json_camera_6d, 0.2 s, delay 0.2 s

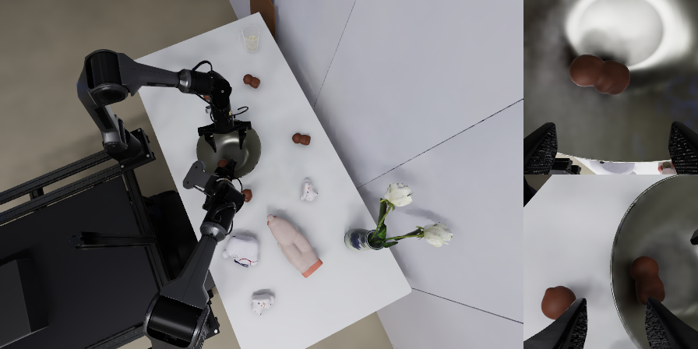R -138 15 833, -28 -18 94, 50 -86 -2, 39. L -110 -92 884, 3 70 72, 99 -14 10, 74. Camera 953, 0 -23 -97
{"right": {"position": [-0.138, 0.015, 0.833], "rotation": [-0.819, -0.471, -0.328, 0.504, -0.864, -0.016], "gripper": 0.039}, "left": {"position": [-0.110, -0.092, 0.884], "rotation": [-0.169, -0.704, 0.689, 0.985, -0.141, 0.096], "gripper": 0.074}}

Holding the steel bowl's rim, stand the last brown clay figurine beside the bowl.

{"right": {"position": [-0.136, 0.015, 0.843], "rotation": [-0.860, -0.353, -0.369, 0.377, -0.926, 0.007], "gripper": 0.038}, "left": {"position": [-0.115, -0.077, 0.903], "rotation": [0.029, -0.785, 0.619, 0.999, 0.044, 0.009], "gripper": 0.074}}
